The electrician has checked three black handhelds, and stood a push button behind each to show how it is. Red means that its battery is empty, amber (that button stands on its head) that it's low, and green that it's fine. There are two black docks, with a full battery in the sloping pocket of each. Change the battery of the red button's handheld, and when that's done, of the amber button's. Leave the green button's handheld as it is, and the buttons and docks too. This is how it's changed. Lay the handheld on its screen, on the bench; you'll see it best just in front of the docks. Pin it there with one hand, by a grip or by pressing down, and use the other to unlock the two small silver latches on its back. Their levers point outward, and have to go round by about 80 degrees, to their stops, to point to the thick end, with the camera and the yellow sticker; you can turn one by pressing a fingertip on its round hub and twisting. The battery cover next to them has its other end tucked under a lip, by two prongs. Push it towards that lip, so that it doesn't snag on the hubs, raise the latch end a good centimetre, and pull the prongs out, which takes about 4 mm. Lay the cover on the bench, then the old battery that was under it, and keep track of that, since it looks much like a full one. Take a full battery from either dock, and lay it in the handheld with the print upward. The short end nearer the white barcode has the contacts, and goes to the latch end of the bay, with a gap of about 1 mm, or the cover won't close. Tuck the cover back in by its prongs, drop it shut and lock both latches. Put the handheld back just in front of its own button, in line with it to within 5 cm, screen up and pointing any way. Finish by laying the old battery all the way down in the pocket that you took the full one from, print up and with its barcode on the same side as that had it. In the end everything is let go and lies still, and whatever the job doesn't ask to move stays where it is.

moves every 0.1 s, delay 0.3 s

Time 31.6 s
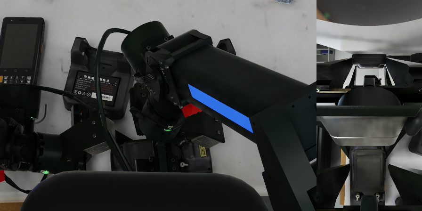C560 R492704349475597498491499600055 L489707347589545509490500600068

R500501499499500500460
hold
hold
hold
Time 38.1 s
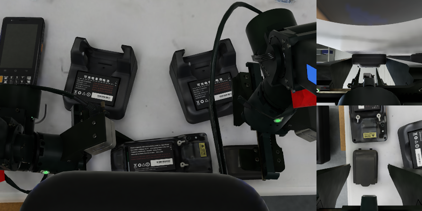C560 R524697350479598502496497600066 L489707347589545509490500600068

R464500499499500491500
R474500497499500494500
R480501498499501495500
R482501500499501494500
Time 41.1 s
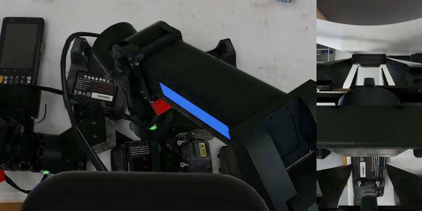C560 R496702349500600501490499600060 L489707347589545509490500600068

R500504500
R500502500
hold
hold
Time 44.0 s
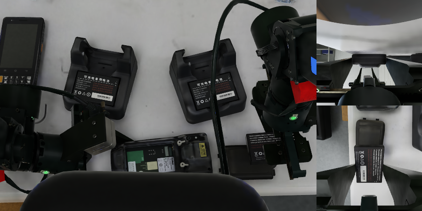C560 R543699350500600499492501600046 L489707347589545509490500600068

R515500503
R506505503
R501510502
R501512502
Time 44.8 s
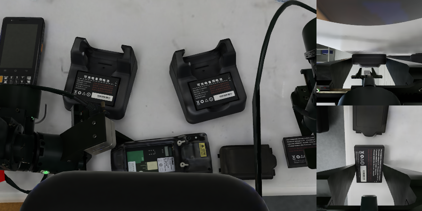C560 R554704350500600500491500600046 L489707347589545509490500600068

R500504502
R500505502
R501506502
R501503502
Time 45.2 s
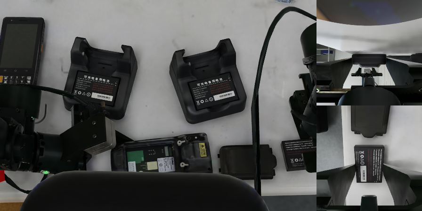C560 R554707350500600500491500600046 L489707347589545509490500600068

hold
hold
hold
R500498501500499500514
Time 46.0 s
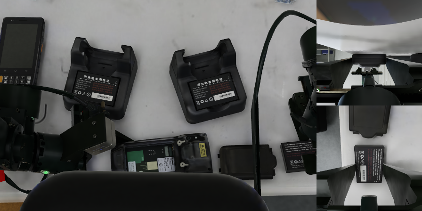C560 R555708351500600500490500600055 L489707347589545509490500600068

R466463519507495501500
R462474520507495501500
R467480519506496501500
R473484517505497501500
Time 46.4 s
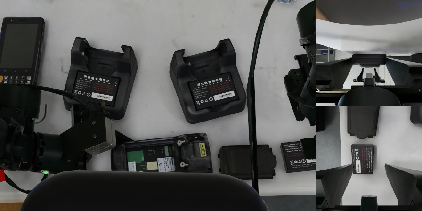C560 R548696356499600505485495599055 L489707347589545509490500600068

R473493518505497501500
R470500519505497501500
R471502520505497501500
R474503520505497501500
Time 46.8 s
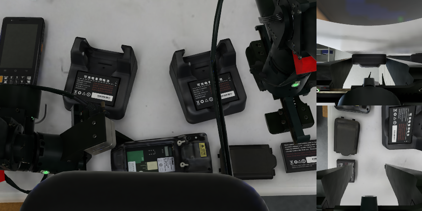C560 R536689363497599513480486597055 L489707347589545509490500600068

R479504518505498500500
R482506515504498500500
R486505513503499500500
R488504511503499500500
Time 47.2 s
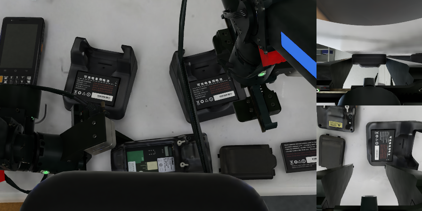C560 R526691369495598518476481595055 L489707347589545509490500600068

R492502508
R496505506
R499507505
R500509504
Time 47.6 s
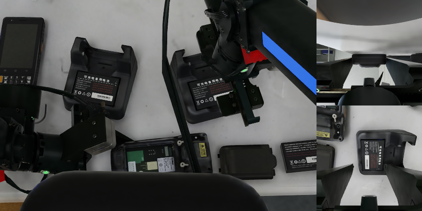C560 R521692372493598521474478594055 L489707347589545509490500600068

R499508504
R499508505
R500507504
R500504503
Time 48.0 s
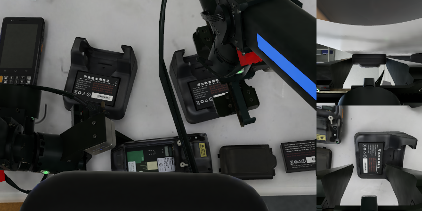C560 R520695373493598521474478594055 L489707347589545509490500600068

R500501503
R500500502
R500500502
hold
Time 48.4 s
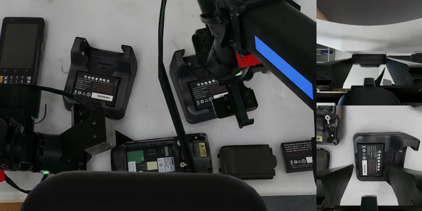C560 R520696373493598521474478594055 L489707347589545509490500600068

hold
hold
hold
hold
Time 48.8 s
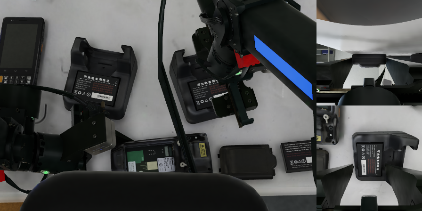C560 R520696374494597521475478594055 L489707347589545509490500600068

R500505501
R500509503
R500511503
R500510503
R499507503
R500506502
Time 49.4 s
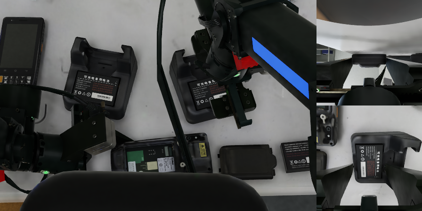C560 R520699374494598521475478594055 L489707347589545509490500600068

R500503501
hold
hold
hold
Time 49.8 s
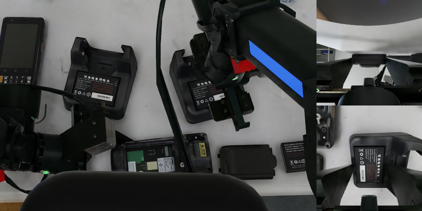C560 R520701375494597522475478594055 L489707347589545509490500600068

R500500500501499500460
R500500500501499500460
R501500500500499500460
R500500500500499500460
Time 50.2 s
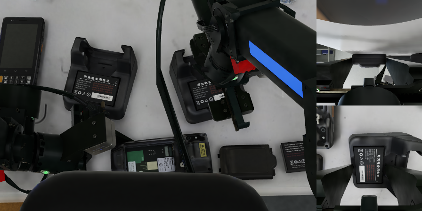C560 R520702375494597522475477594046 L489707347589545509490500600068

R500500500500499500460
R500494498
R500489497
R500478493
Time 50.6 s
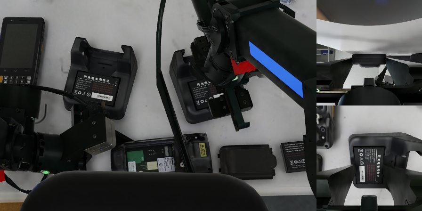C560 R520702375494597522474477594046 L489707347589545509490500600068

R499469492
R488475484499503501490
R477486476498505502490
R475494476497505503490
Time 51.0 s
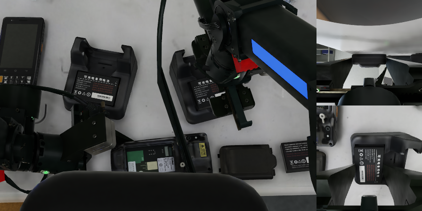C560 R520696374494597522473477594046 L489707347589545509490500600068

R474496477498505504490
R474496478498506504490
R476497480498506504490
R473500479498506505490
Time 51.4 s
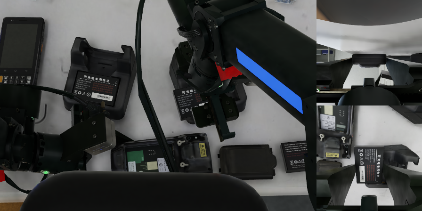C560 R512693365493598519477480595046 L489707347589545509490500600068

R474503479498507505490
R478503483499507505490
R480502486499506504490
R483501489499505504490
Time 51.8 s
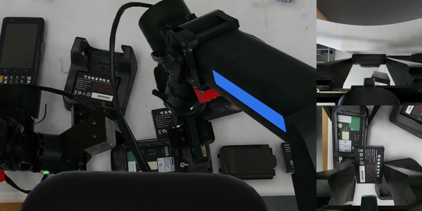C560 R504695356492598516484482597046 L489707347589545509490500600068

R486501490499504504490
R489501491499503503490
R490499494499503503490
R492498496500502503490
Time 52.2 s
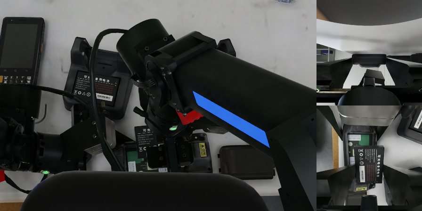C560 R498697351490598515489484598046 L489707347589545509490500600068

R495500497
R498503499
R498503500
R498504500
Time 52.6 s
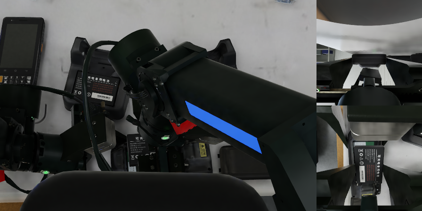C560 R496699349489598515491484598046 L489707347589545509490500600068

R498504499
R498502499
hold
hold
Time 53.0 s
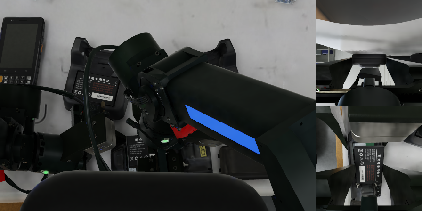C560 R495700349488598516491483598046 L489707347589545509490500600068

hold
hold
hold
hold
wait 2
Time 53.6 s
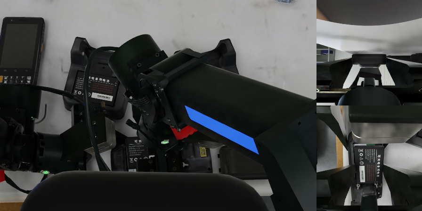C560 R495700349487598515492483598046 L489707347589545509490500600068

hold
R500502500
R500504499
R500506499
R500507499
R500506498
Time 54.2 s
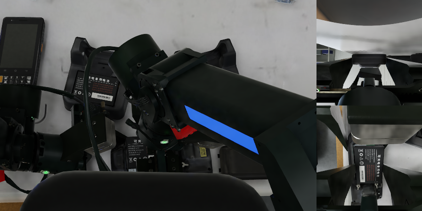C560 R495700349487598515492484598046 L489707347589545509490500600068

R501503498
R502502497
R504501496
R505500495
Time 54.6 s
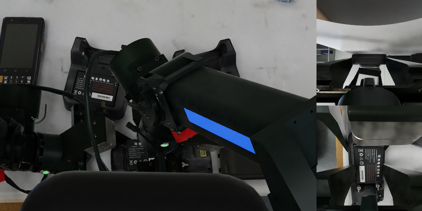C560 R495702349487598515492484598046 L489707347589545509490500600068

R505498495
R504499495498500499490
R503500496496500498490
R503502496495500497490
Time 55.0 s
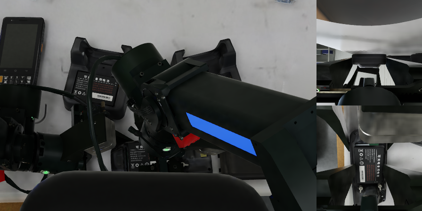C560 R496703348486598517492482598046 L489707347589545509491499600068

R502504496494500496490
R502504496494500496490
R502504496494500495490
R503505496494500495490
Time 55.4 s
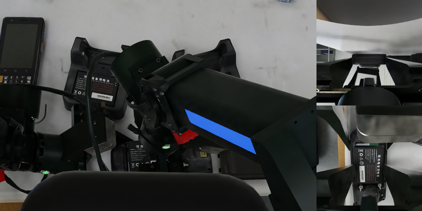C560 R496703348489599513492486599046 L489707347589545509491499600068

R503505496494500495490
R502503497495499495490
R502503498496499496490
R502502498498500497490
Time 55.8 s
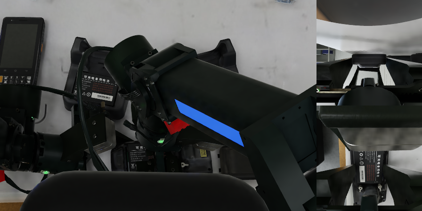C560 R496704348493600507491492599046 L489707347589545509491499600068

R503501498
R503500498
R503501498
R503501498
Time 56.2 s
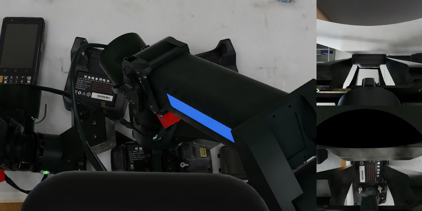C560 R495705348495600504491495599046 L489707347589545509491499600068

R502500498
R501500498
R501501498
R501501498
hold
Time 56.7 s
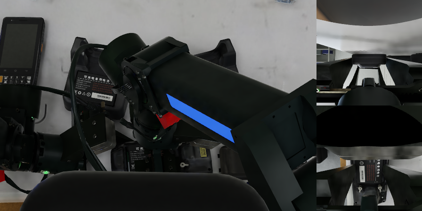C560 R496705348496600505491495599046 L489707347589545509491500600068

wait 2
R501500499499500500514
R501499499499500500511
R503485498499500500512
R502471502
R516475502500501506500
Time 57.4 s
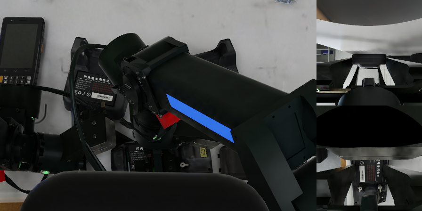C560 R497705347497600503491497600055 L489707347589545509491500600068

R528488504501501511500
R533498508501502513500
R531500510502502514506
R528499509503501515506
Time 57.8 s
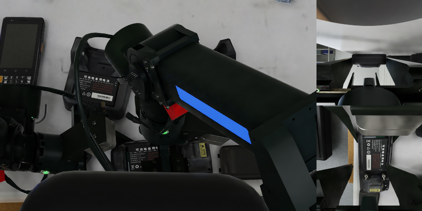C560 R503698345494600500493500600058 L489707347589545509491500600068

R530500508503500515500
R520498510504500511500
R518498509504500510500
R518498508504500511500
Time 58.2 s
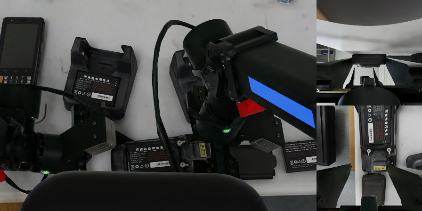C560 R517700346478598497497503600063 L489707347589545509491500600068

R522499508503501511500
R519499509504500509500
R512498508504499507500
R506502508504499505500
